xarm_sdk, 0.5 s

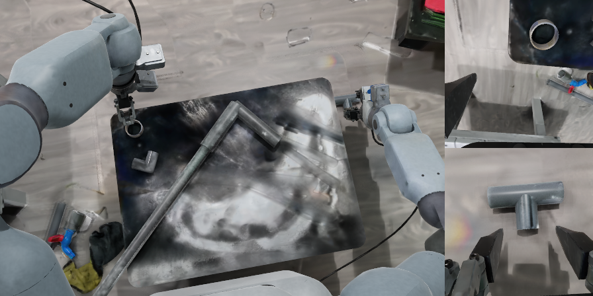R 500 -497 56, 41 -1 -91, -4 -100 0, 55. L 510 166 396, -2 18 -98, -99 -11 0, 101. Camera 145 -13 1381, 22 -4 -97, -17 -99 0
right.set_servo_cartesian([500.0, -496.8, 56.4, -179.9, -24.3, -2.3])
right.set_gripper_position(460)
left.set_servo_cartesian([510.0, 166.3, 396.2, 179.9, 10.3, -83.8])
left.set_gripper_position(846)

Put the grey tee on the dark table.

right.set_servo_cartesian([508.8, -498.5, 48.2, -180.1, -24.2, -2.3])
right.set_gripper_position(466)
left.set_servo_cartesian([510.0, 166.4, 396.2, 179.9, 10.2, -83.7])
left.set_gripper_position(850)
